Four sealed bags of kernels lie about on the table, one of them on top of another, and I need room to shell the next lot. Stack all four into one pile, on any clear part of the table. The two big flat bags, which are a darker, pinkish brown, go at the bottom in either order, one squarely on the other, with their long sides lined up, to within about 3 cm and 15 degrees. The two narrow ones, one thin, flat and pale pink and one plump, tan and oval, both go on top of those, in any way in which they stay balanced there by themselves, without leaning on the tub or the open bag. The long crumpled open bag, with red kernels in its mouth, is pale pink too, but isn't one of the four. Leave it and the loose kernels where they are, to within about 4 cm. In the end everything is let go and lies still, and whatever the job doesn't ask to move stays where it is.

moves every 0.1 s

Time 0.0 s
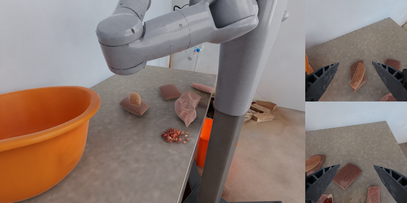C528 R531547524452583530555501583082e635522513 L465545457466581548579497561082e483519353

R503510496495503504500 L506511509499502500500
R506519492490506508500 L512522517498505500500
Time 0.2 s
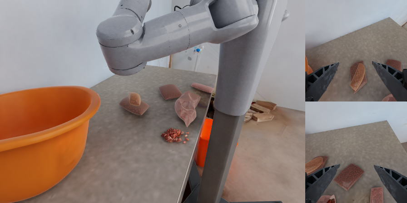C528 R530547523450582529556505583082e636522512 L465545458466581548579497561082e483520354

R508520494492505504500 L513521514498505498500
R509521494492505504500e522491494 L512521514498505498500e497495508
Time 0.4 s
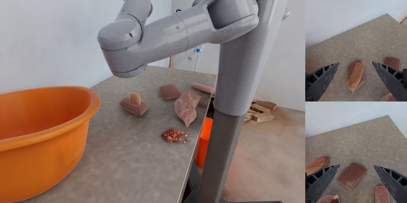C528 R532552521447581525559515579082e642522510 L469551462469582548582497557082e483522357

R507521491489507508500e527488492 L512524518498505499500e496494511
R511519496492506504500 L508519513498504500500
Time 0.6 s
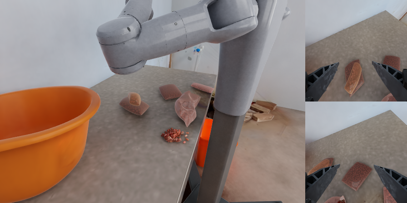C528 R533556520443580521562524575082e647520509 L471556465471583548584497554082e482521359

R510520495492505504500 L510518515498504500500
R508522492490506507500 L512523518498505500500
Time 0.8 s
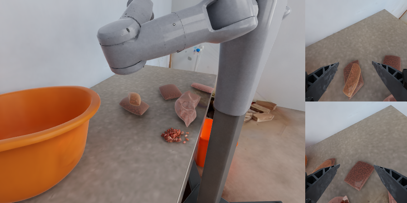C528 R533559518440578518563532571082e650518507 L473559469472583548585499552082e482522362

R510520495492505504500 L513521514498505499500e497498512
R510521494492505504500 L512521513498504499500e497495512
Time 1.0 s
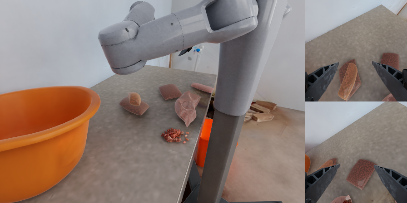C528 R535562517437576516564539567082e654516505 L476564471475584548587498549082e481523365

R508522492490507507500 L509521517498505500500
R510521493492505504500 L510519514498504499500
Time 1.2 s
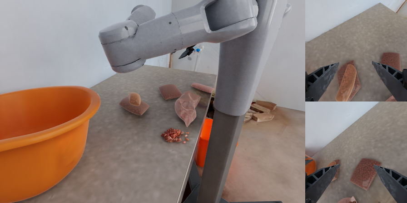C528 R535565516434574514564546562082e656514504 L477567474476584548588499547082e481522367

R510521493492505504500 L511521514497504499500
R508522492489506507500 L512524518497505500500
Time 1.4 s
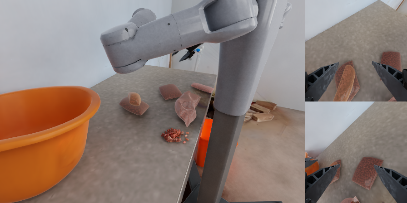C528 R536569514430571511564554556082e659512503 L479571478477585547590500544082e481524371

R509521493492504504500 L512521514498505499500e499498515
R510522494492505504500 L512521514498505499500e498495514
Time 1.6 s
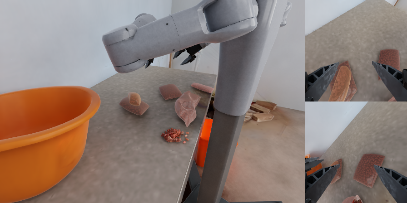C528 R538572513429570510564557552082e660510502 L482575480480586547591498541082e481525373

R508522492489507507500 L509522517498505500500
R510521494491505503500 L510518514498504500500
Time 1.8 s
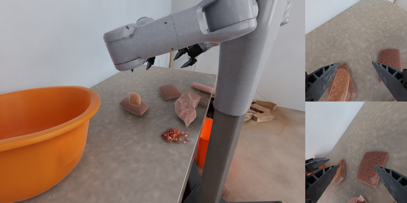C528 R538575511425566508562565544082e661509502 L483579484481586547592499538082e481525377

R510521494492505504500 L511520514498504500500
R508521493490507508500 L513524518498505499500e501499522
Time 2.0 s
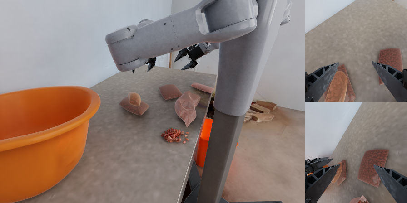C528 R539578510423563507560570539082e662508501 L485582486482587547593500536082e482526380

R509522493491505504500 L512521513498504498500e500494518
R509522493491505504500 L508518513498504501500
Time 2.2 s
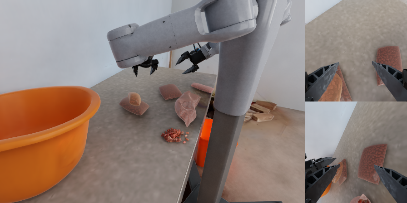C528 R541583508420559506558576530082e662509501 L488588490485588545595499532082e482525385

R507521492489507507500 L510522518498505501500
R508521492491505504500 L512519514498504499500
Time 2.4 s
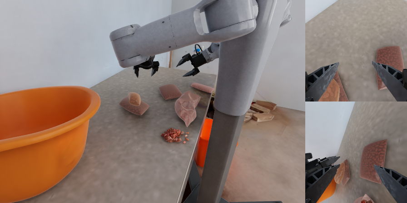C528 R542587507417556505555580522082e662510501 L491592494487588545596500529082e483526389

R507519493492504504500 L510519512498504499500e503496519
R506518494491505506500 L509520514498504500500e503493521
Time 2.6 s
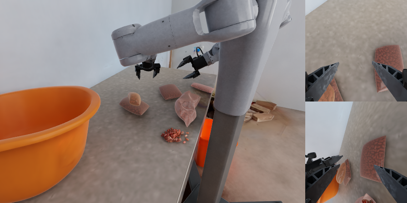C528 R543589506415552505552584516082e662511501 L493596496489589544596499526082e484526392

R508521493491506505500 L508519514497504501500
R505513495495503503500 L505509509
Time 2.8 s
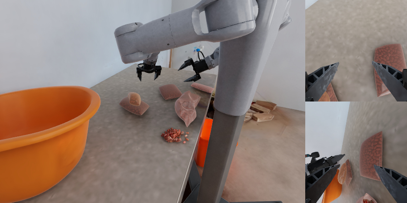C528 R544592505414550505550586511082e662513500 L494599498489590543597500524082e485525395

R503510495496502502500 L504508507499502500500
R503509497496503503500 L504509507
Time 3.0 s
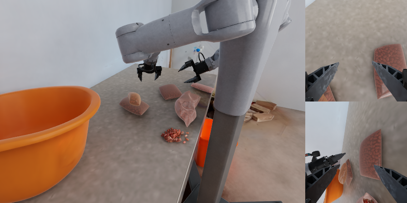C528 R545594504412548505548587507082e662514500 L495600500490590543597500523082e485526398

R504510496495503502500 L505510506499502500500e502493512
R503509497496502502500 L505509505e501490511
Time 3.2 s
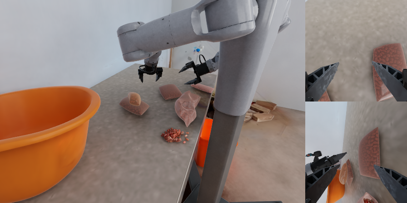C528 R545595503412547505547588504082e662516500 L497603501491590543598499522082e486525400

R502507498497502502500 L501505505499502501500
R502507497498501501500 L501503504
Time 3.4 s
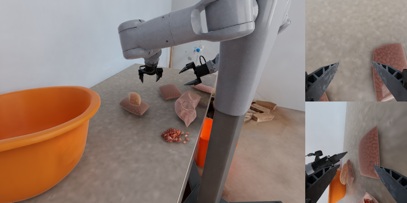C528 R546597503411545505546589502082e662517500 L497603502491590542598500521082e486524401

R502505497498501501500 L501504503
R502505498498501501500 L501504503500501500500
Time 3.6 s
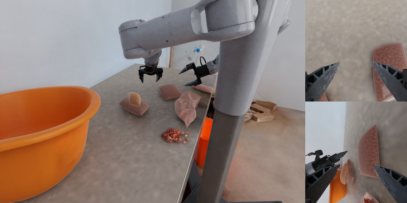C528 R546597502411545505545589501082e662517500 L497604503491590542598500520082e487524402

R502505499498501501500 L502504503e501494507
R502505499498502501500 L502505502499501500500e501493507
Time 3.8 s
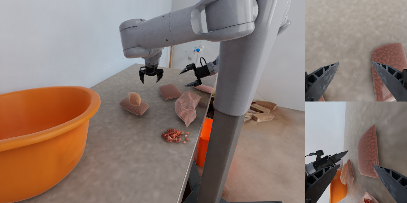C528 R546598502410544505544590500082e662518499 L498605503492590543598499520082e487523403

R501504498 L500502502
R501503499
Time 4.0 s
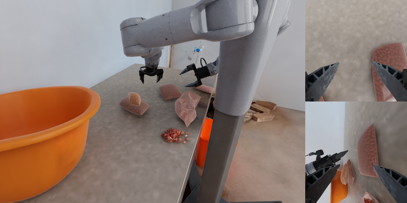C528 R546598502410544506544590498082e662518499 L498605503492590542598500519082e487522404

hold
hold
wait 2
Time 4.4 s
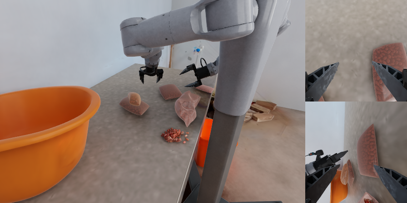C528 R546599502410544506544590498082e662519499 L498605503492590542598500519082e487522404

R498515499500500500486 L502514499
R496529499500499500486 L503527499
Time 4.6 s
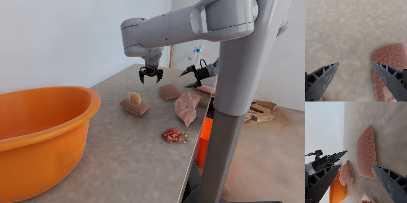C528 R546602502410544506544590499073e661522499 L498608504492590543598500519082e488523405

R493532497499499500491 L506533497
R491527499 L506531497
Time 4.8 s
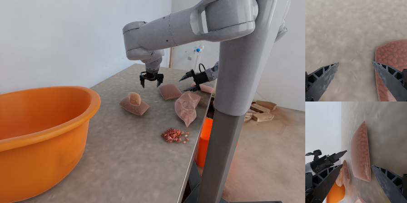C528 R545609502410544505544590498068e659527498 L499614504492590542598500519082e489526405

R488516500 L505521498
R486507501 L503515498
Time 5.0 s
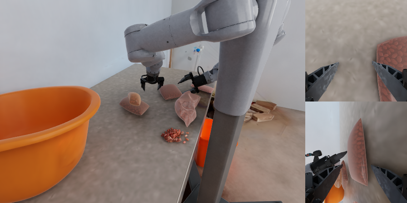C528 R544612502410544505544590498068e658530497 L499618503492590542598500519082e490528406

R483501501 L502507500
R482499501 L501503499
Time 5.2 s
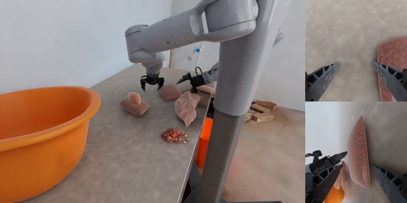C528 R541612502410544505544590498068e657533497 L499619503492590542598500519082e490528406

R482499501 L501501499
R483499501
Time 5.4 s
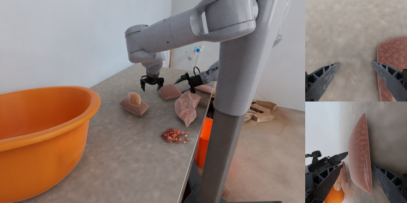C528 R537612502410544505544590498067e655535497 L499619503491590542598501519082e490528406

R488499501500500500460 L502501500
R494499501500500499460 L504501500
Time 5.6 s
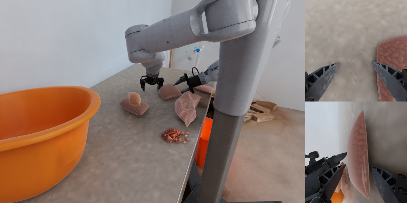C528 R536614502411546505546589498045e654536497 L499619503491590542598501519082e490528406

R496496501500500500460 L504501500
R496495500500500500465 L503501500
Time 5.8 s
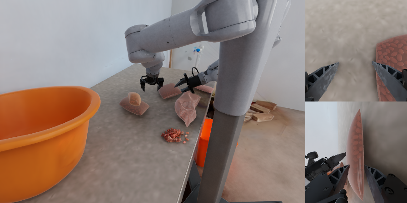C528 R536614502412547505547588497032e654536497 L499619503491590542598501519082e490528406

R496495500501500500468 L501500500
R496495501501500500469 L499498500
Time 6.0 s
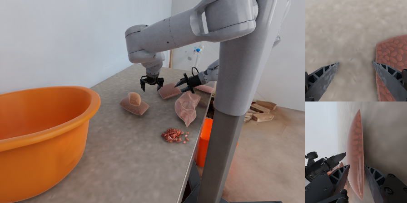C528 R536614502412547505547588497032e654536497 L499619503491590542598501519081e490528406

R496486501500500502469 L494485500
R497476501500500504490 L490473501
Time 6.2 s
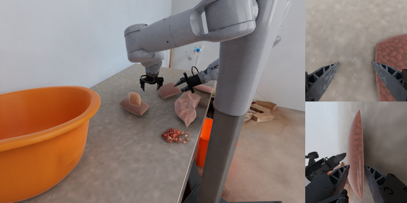C528 R535611502411546505546589497031e655535497 L498616503492591541598500519081e489527405

R496461502501498508490 L487456503
R496453501501496511490 L486446502
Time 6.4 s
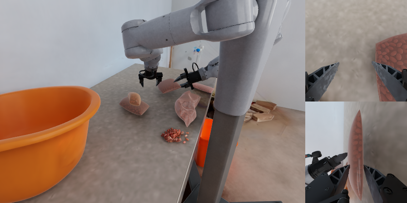C528 R534605502409542504542591498031e656533498 L497611503493591541598500519081e488524405

R498470501501497507490 L489463503
R501492501501499501472 L493485503
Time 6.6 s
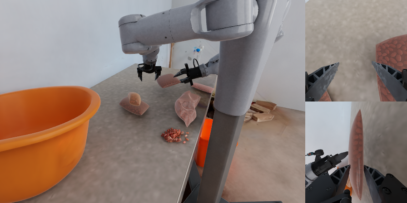C528 R533597503406535502535594500028e657529499 L495601504493590542598499518081e486520403

R502503499500500499472 L496499499
R502502499500500499472 L495499499
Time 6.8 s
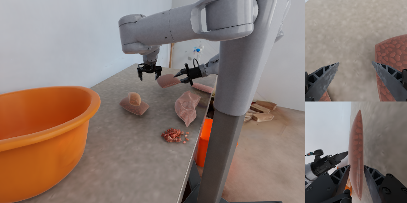C528 R533597503406535502535594500028e657529499 L496601504493590542598499518081e486520403

R502502499 L495499500
R502502499 L495499500
R501502499 L496500500
L497500500
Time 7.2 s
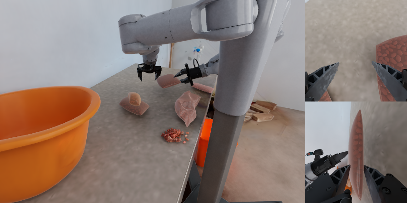C528 R534597502407536502536593500028e657529499 L495601503493591542598499519081e486520403

L498500500
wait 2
L495499496e498499495
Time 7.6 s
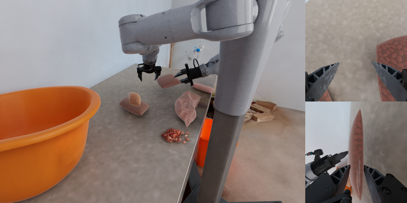C528 R534597502407536502536593500028e657529499 L495601503492591542598500519081e486520403

L487496485e493495485
L477493470500501501500e487490471
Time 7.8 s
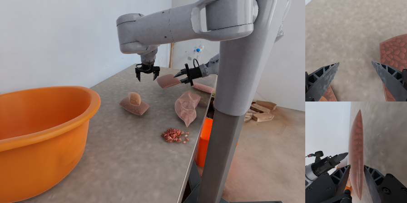C528 R534597502407536502536593500028e657529499 L491600499492590542598500518081e484519399

L469490456499501502500e484485458
L467488444498500502500e485483447
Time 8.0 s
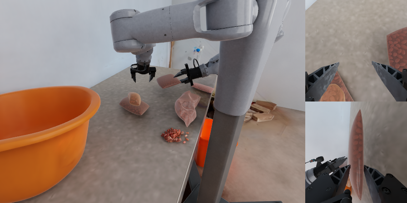C528 R534597502407536502536593500028e657529499 L487599493491591541598501518081e481516393

L470486437e488481439
L477485433e494481434
